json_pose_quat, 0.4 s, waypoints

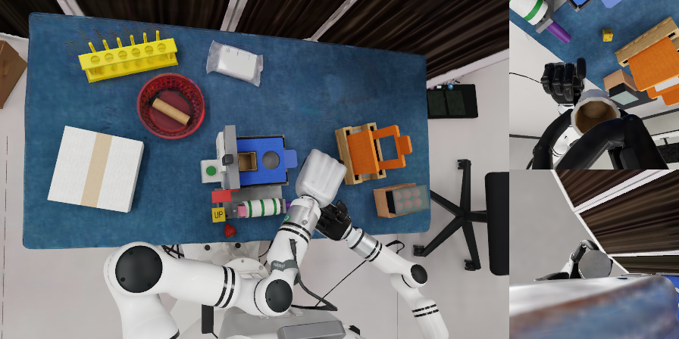R 334 -110 209, 65 30 70, 44 60 -67, 61, tips -14 88 130, -28 138 148, -26 72 85, -38 80 64, -56 81 57. L 366 -82 254, -25 -63 -74, 86 -49 13, 47, tips 26 92 118, 48 135 138, 41 79 83, 54 82 67, 68 86 54. Camera 348 258 949, 6 -25 -97, 0 -97 25
{"right": {"position": [0.334, -0.110, 0.209], "rotation": [0.853, -0.285, 0.263, -0.348], "gripper": 0.061, "thumb": [-0.014, 0.088, 0.130], "index": [-0.028, 0.138, 0.148], "middle": [-0.026, 0.072, 0.085], "ring": [-0.038, 0.080, 0.064], "little": [-0.056, 0.081, 0.057]}, "left": {"position": [0.366, -0.082, 0.254], "rotation": [0.232, 0.816, 0.449, -0.280], "gripper": 0.047, "thumb": [0.026, 0.092, 0.118], "index": [0.048, 0.135, 0.138], "middle": [0.041, 0.079, 0.083], "ring": [0.054, 0.082, 0.067], "little": [0.068, 0.086, 0.054]}}

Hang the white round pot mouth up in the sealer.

{"right": {"position": [0.337, -0.130, 0.179], "rotation": [0.818, -0.450, 0.140, -0.331], "gripper": 0.053, "thumb": [-0.014, 0.089, 0.128], "index": [-0.029, 0.135, 0.148]}, "left": {"position": [0.400, -0.048, 0.189], "rotation": [0.119, 0.885, 0.428, -0.141], "gripper": 0.025}}
